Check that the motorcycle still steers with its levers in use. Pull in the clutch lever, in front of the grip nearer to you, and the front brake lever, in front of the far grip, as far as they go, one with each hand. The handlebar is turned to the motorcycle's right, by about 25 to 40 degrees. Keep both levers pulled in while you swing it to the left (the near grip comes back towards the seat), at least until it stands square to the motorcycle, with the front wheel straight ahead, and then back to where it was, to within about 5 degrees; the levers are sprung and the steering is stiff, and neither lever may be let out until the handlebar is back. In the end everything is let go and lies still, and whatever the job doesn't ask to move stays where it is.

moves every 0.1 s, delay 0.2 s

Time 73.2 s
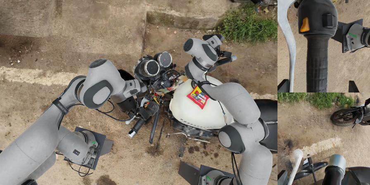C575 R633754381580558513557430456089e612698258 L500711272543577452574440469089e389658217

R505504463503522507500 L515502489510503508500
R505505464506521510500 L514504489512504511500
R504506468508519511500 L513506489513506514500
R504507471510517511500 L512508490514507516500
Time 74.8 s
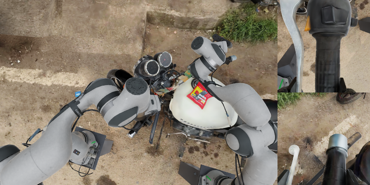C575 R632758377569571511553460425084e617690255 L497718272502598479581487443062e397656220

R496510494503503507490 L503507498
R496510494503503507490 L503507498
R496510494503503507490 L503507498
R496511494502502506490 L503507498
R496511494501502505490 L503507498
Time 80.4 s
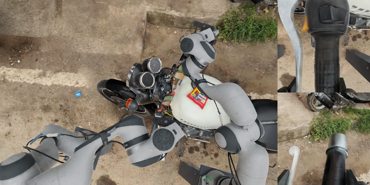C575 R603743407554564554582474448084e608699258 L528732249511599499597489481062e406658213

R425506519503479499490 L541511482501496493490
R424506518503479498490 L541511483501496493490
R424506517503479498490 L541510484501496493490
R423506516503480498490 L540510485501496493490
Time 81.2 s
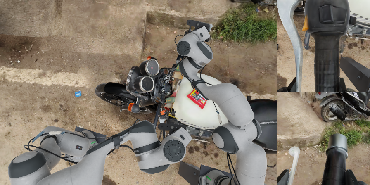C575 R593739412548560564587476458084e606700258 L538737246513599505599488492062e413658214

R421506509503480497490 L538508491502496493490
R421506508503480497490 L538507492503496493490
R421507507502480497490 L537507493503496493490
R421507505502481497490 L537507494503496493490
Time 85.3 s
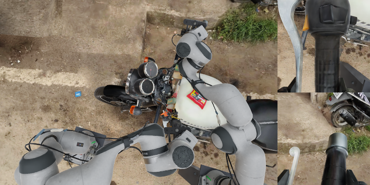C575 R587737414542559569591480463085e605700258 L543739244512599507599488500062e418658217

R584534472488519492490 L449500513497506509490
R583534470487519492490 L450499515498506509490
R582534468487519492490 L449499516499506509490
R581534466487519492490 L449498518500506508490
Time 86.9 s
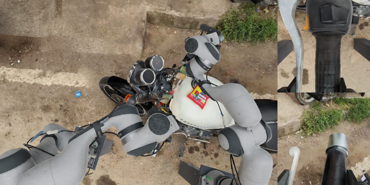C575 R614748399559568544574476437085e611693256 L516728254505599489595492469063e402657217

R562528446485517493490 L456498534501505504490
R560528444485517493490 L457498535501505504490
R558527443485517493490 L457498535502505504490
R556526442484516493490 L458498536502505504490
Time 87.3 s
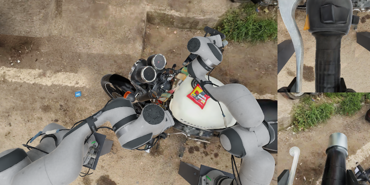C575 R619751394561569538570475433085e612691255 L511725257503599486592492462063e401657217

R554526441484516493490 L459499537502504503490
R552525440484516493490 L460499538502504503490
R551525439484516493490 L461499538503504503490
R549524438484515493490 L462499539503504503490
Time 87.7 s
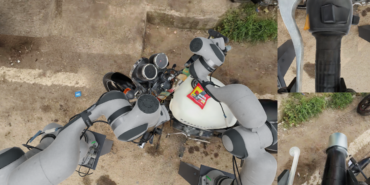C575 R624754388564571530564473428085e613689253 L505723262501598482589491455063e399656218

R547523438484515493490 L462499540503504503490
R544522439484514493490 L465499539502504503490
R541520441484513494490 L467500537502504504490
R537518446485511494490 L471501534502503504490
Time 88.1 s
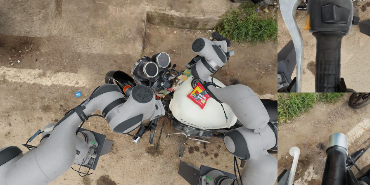C575 R629756382565572522558471424085e614686252 L500720267501598479585489449063e398656219

R533516451486510494490 L474502530502502504490
R526512463489506495490 L482503522502503502490
R519508474491504495490 L489504514501504501490
R511503487495500496490 L498503505500503499490
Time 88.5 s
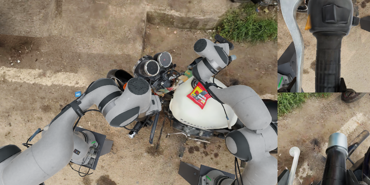C575 R632758377566573516553470421085e615685251 L497718271500598478582488444063e398656220

R504499499498498498490 L505502498499503498490
R504499499498498498490 L505502498499503498490
R504499499498498498490 L505502498499503498490
R504499499498498498490 L505502498499503498490
R504499499498498498490 L505502498499503498490
R504499499498498498490 L505502498499503498490
R504499499498498498490 L505502498499503498490
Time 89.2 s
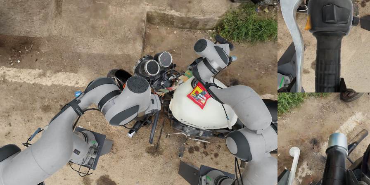C575 R632758376566573516552470420085e615684251 L496718272500597478582487444063e398655221

R504499499498498498490 L505502498499503498490
R504499499498498498490 L505502498
R504499499498498498490 L505502498
R504499499498498498490 L504502498
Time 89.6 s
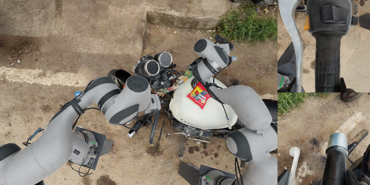C575 R632758376566573516552470420085e615684251 L496718271500597477581486443062e398655222

R504499499498498498490 L504502498
R504499499498498498490 L504502498
R504499499498498498490 L504502498
R502504497496499500514 L505504498501500499519
R500509495493500502505 L506506497502499499519
R501507494490500501505 L508504497499498495527
R501504492488500498500 L510501497497495491521
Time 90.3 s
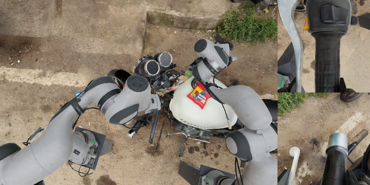C575 R632758377566573516553470421087e615685251 L496718271500597476581486442066e398655222

R501500491483499494500 L511495499493493486512
R502497490479497491500 L511490501490491482500
R502496491476494488500 L509487504489490479500
R502494491476492485500 L508485505488489477500
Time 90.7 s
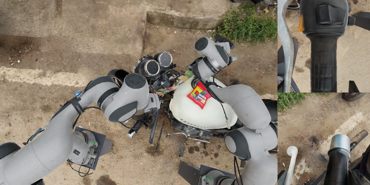C575 R633758377566574514556465425090e614687252 L498719271505595470581478445089e397655222

R502494493477489484500 L507485507488488476500
R501493495479487484500 L506485508488488476500
R499495500484486487500 L500488512491489480500
R498496503489485490500 L495491515493491483500
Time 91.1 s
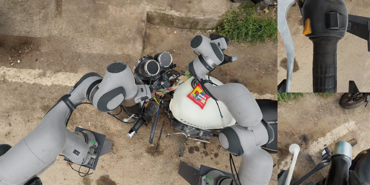C575 R632757379571569511560447440090e611693256 L499717272525587457578456457089e393656221

R495500508493485495500 L489493518497493488500
R494502511495486498500 L485494519499495492500
R495499511497488500500 L482493519502496496500
R494495514499489502500 L480491519503497498500
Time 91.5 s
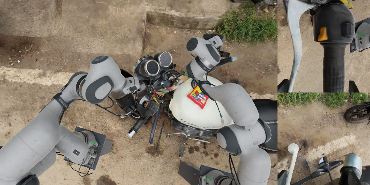C575 R629758384572567519567441454090e610694256 L496716278539578452574442466089e390656221

R487477511501491503500 L479476522504498501500
R478457507502493503500 L477464525505500504500
R475440493501497505500 L477452529507501507500
R474431482500500507500 L479444532507501510500
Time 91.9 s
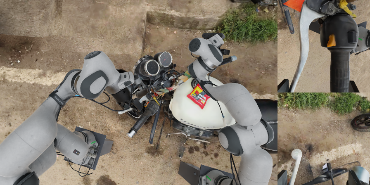C575 R629757388569568526572442461090e612692255 L493714283543577453572439467089e390656222

R480430468499503509500 L483443532507501512500
R486433458498505510500 L486445531507501513500
R490447454497506510500 L488454527507500513500
R493459453496505509500 L488461524506500513500
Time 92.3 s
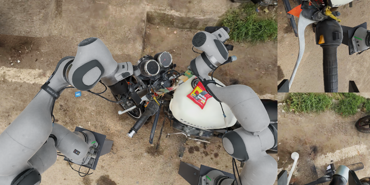C575 R624738385564572528576448460090e612685251 L491699289539581456572444460089e392655226

R494476465496504506500 L488475518504499511500
R494489476497502503500 L487486513503498509500
R494498486497501501500 L486494510502497508500
R493502491 L484498507502497507500
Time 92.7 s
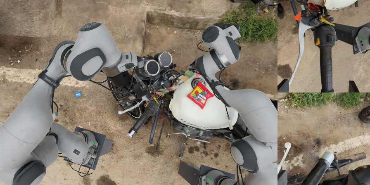C575 R624725375559577524578454456090e614676243 L492688293533585459574449456089e396652232

R493502493 L483499506503497507500
R493499494 L483499505503497506500
R494498495 L486498504503497505500
R496497497 L490498503502497503500
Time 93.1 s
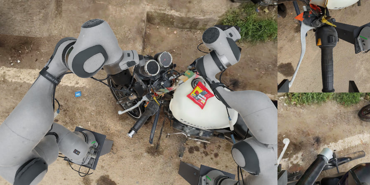C575 R623726373559577523578454457090e614674242 L491687295531586459576452456089e397652234

R498497499 L494499501
R500497501 L497500499
R501498502 L499501499
R501499502 L500502499
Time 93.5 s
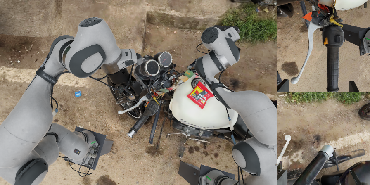C575 R622726372559578522578453458090e614674242 L488687296529588461579455457089e397652233

R500500502 L500502499
R499500502 L500502499
R499501502 L500502499
R499501502 L500502499
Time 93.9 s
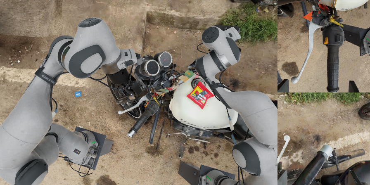C575 R622725372559578522578454457090e614674242 L488686295529588462579456457089e397652233

R499501502
R499502502
R499502502
R499502502
R499501501
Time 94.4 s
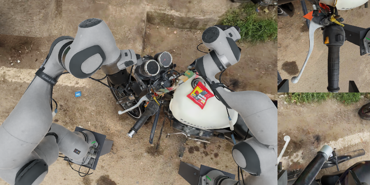C575 R622725372559578522578454457090e614674242 L488687295528588461579456458089e397652233

hold
hold
hold
hold
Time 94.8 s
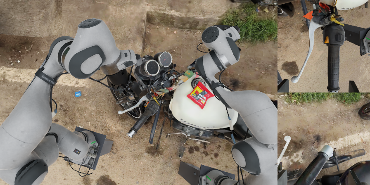C575 R622725373559578522578454457090e614674242 L488687295529588461579456457089e397652232

hold
hold
hold
hold
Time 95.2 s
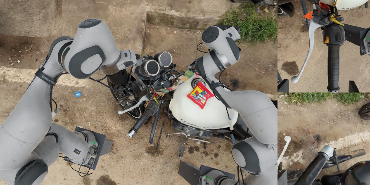C575 R622725373559578522578454457090e614674242 L488687295528588461579456457089e397652232

hold
hold
hold
hold
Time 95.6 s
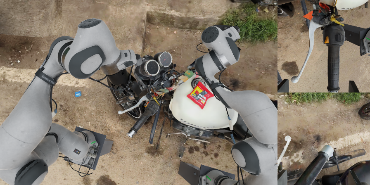C575 R622725372559578522578454457090e614674242 L488687295529588461579456458089e397652232

hold
hold
hold
hold
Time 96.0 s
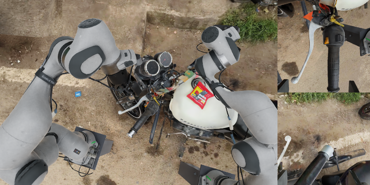C575 R622725372559578522578454457090e614674242 L488687295529588462579456457089e397652232

done
